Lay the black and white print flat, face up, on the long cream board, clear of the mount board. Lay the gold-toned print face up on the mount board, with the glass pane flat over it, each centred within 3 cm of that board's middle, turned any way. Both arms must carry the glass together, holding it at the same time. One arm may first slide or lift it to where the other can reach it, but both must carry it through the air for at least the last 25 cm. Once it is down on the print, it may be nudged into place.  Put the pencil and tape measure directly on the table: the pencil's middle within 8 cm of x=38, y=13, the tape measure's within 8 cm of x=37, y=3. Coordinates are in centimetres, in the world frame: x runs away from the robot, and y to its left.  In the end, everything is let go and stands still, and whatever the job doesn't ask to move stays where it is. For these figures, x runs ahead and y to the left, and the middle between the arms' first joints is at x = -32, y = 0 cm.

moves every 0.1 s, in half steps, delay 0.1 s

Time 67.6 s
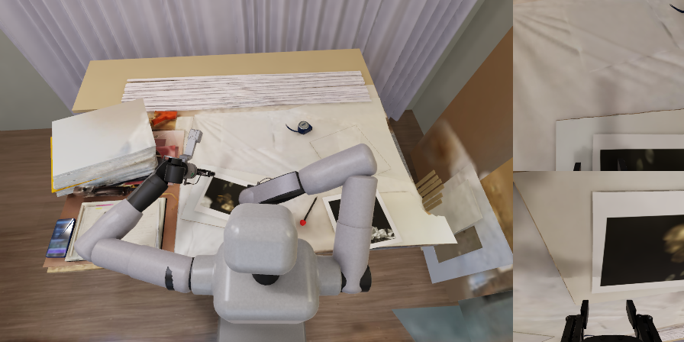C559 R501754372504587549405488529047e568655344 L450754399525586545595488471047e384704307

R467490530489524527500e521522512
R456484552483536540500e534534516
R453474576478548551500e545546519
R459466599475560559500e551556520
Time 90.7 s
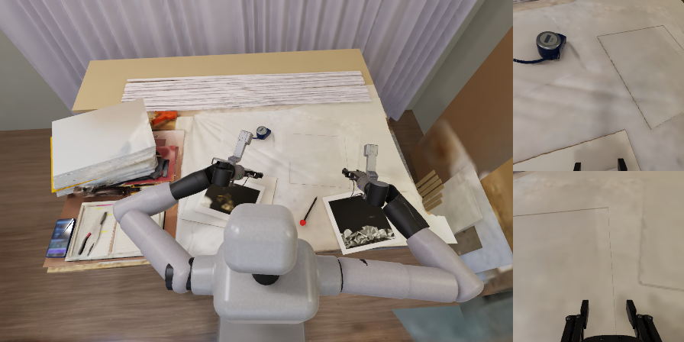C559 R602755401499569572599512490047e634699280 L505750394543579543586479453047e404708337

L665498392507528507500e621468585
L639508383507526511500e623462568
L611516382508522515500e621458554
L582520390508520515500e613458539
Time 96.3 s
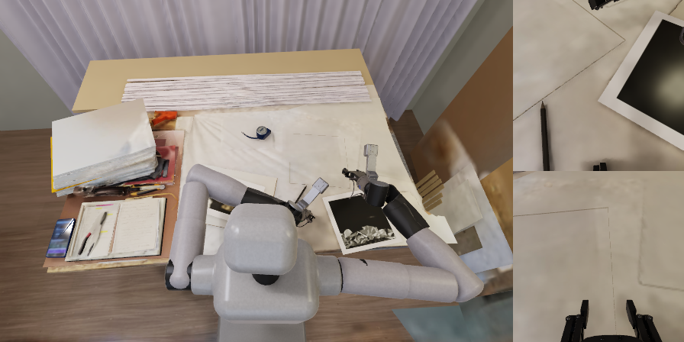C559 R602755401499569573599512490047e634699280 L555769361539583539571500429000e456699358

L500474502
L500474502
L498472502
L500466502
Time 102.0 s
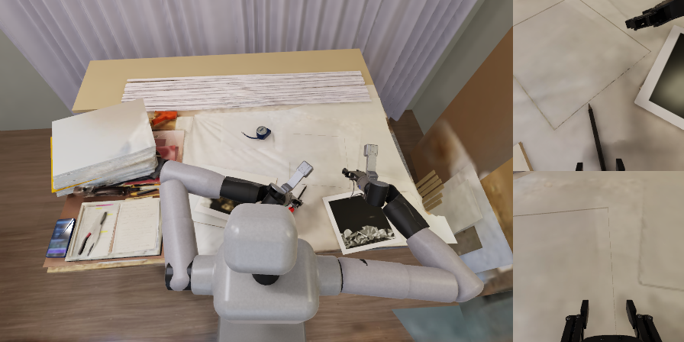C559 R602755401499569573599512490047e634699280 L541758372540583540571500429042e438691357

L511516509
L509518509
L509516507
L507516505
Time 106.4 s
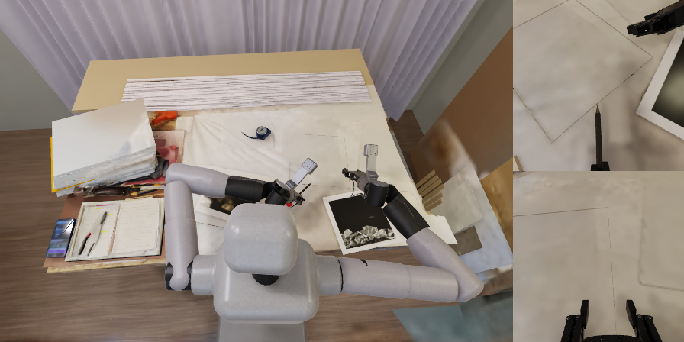C559 R602755401499569573599512490047e634699280 L545759375539583539571500429006e441695357

L500470502
L500482502
L500492502
hold
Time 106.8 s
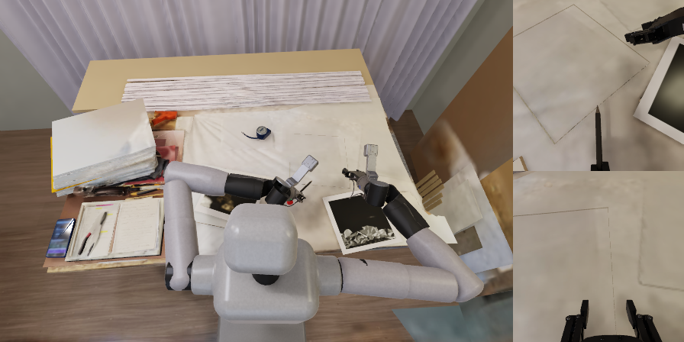C559 R602755401499569573599512490047e634699280 L545755375540583540571500429006e441693357

hold
L494498517500496500500e496500498
L479504559500486500500e488498497
L453508614498474500500e479496496
L418510663498462502500e469494494
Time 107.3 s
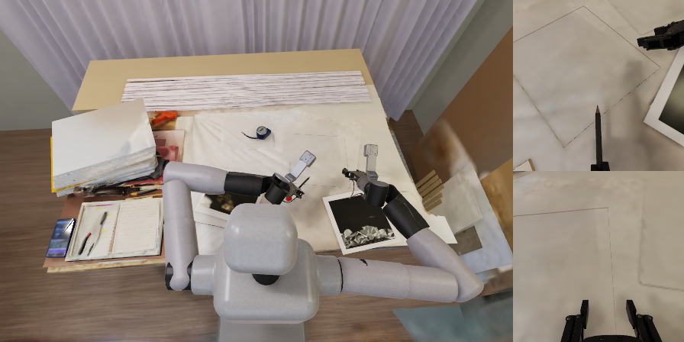C559 R602755401499569573599512490047e634699280 L543755382537583541575500433006e439692357

L384508695500452502500e465492492
L349506707500448502500e460492489
L315502705500446502500e458492487
L294496685502446502500e460492487
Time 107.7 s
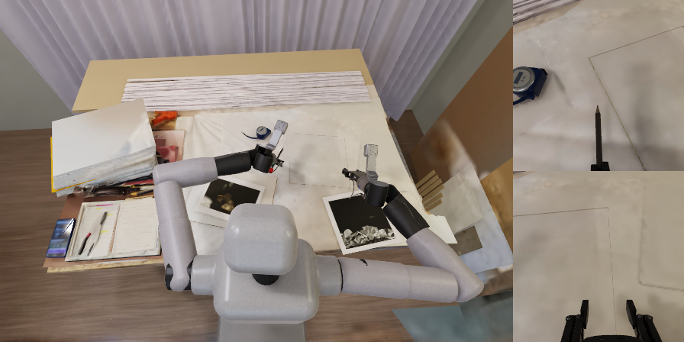C559 R602755401499569573599512490047e634699280 L518756420522584550592500460006e432691355

L291492657502448502500e464494486
L307490621502456500500e468494488
L345490583502466500500e475496489
L399492546502478500500e483496492
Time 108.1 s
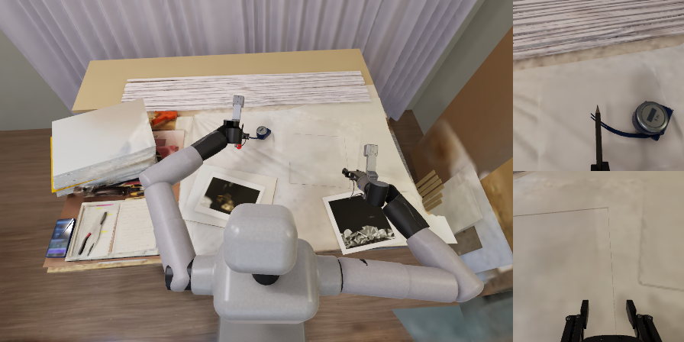C559 R602755401499569573599512490047e634699280 L480755449504583555600500492006e426690353

L460496517502492500500e494498497
L490500503
L500500500
hold
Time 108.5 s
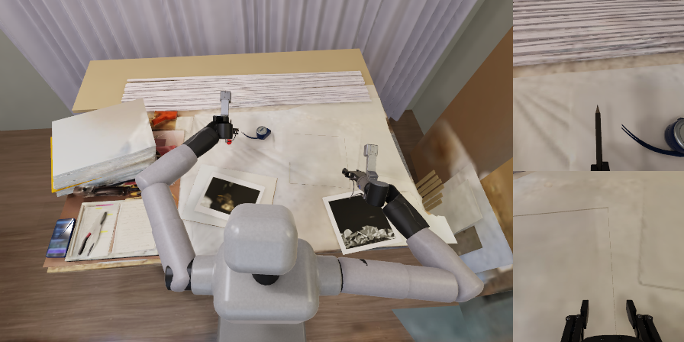C559 R602755401499569573599512490047e634699280 L471754453501583556600500499006e424690352

hold
L500512504
L501524506
L500524502
L500524500e500530502
L500524504e502534502
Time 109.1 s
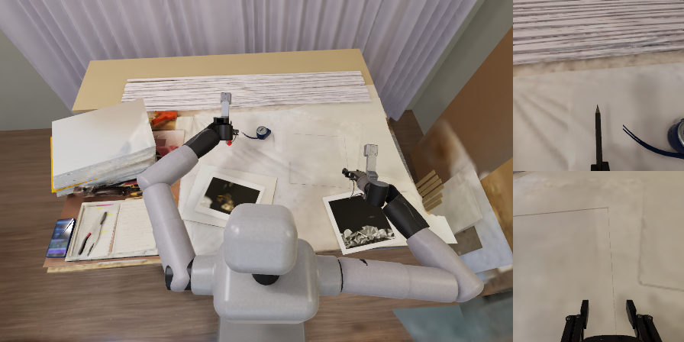C559 R602755401499569573599512490047e634699280 L471757454501582557600500498006e425691352

L502530500
L500526502
L502520504
L502520502
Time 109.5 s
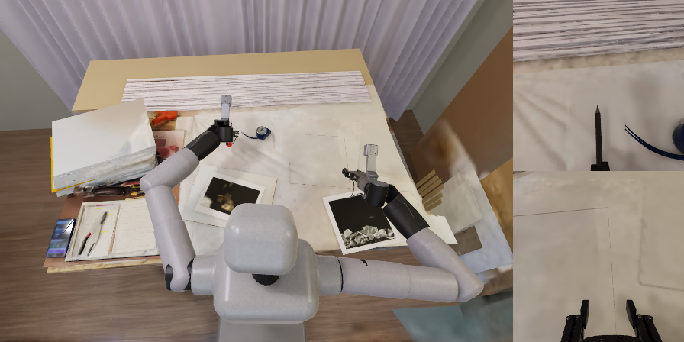C559 R602755401499569573599512490047e634699280 L471761455501583556600500498006e425696353

L500520500
L500516500e502520500
L500514502e502522500
L504514500
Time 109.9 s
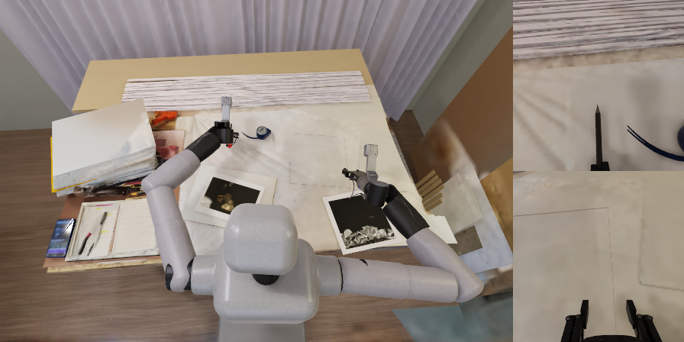C559 R602755401499569573599512490047e634699280 L471764455501582557600500498006e426698353

L502514500
L502512502
L502512502
L502512500
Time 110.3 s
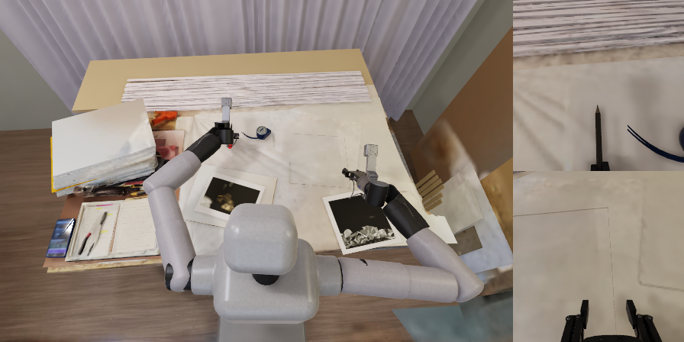C559 R602755401499569573599512490047e634699280 L471765455501583556600500499006e426699353

L500512500
L500512500
L500514500
L502514498
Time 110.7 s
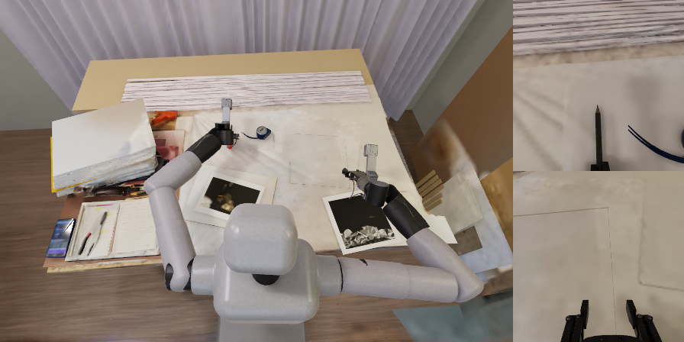C559 R602755401499569573599512490047e634699280 L471767456501583556600500499006e426700353

L500514498
L502512498
L502512498
L502512500
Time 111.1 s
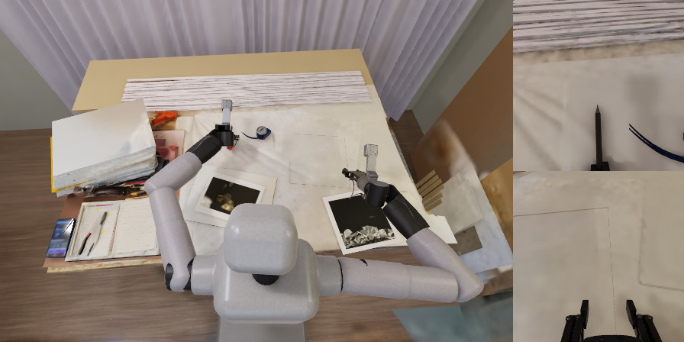C559 R602755401499569573599512490047e634699280 L471769456501583556600500499006e427701353

L500508500
L500506500
L500504498
L500504498
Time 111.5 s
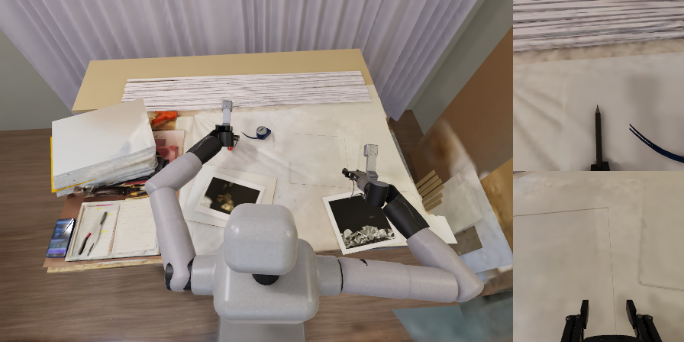C559 R602755401499569573599512490047e634699280 L471770456501583556600500499006e427701353

L500504498
L500504498
L500504498
L500504498
L500504498
L500504498
hold
L498500500500500500522
L498498500500500500522
L500486500500500500516
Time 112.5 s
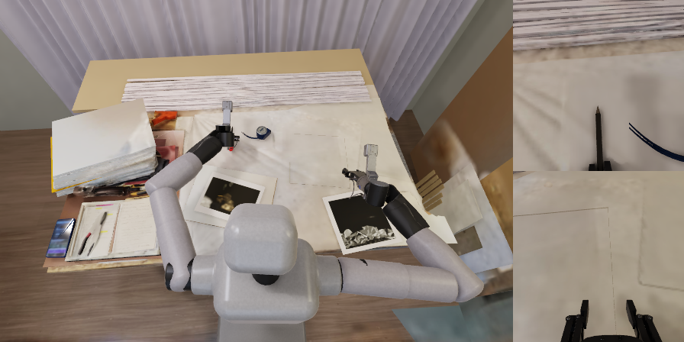C559 R602755401499569573599512490047e634699280 L471770455501583556600500498018e427701353

L500474500
L500474502
L500472504
L502470502
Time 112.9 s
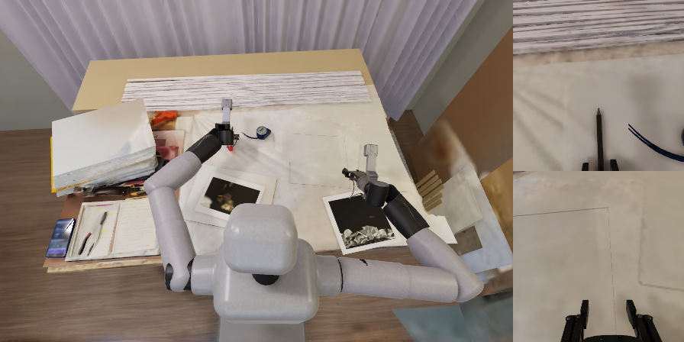C559 R602755401499569573599512490047e634699280 L471767455501583556600500499027e426700353

L502462504
L502462502
L500466502
L500466502
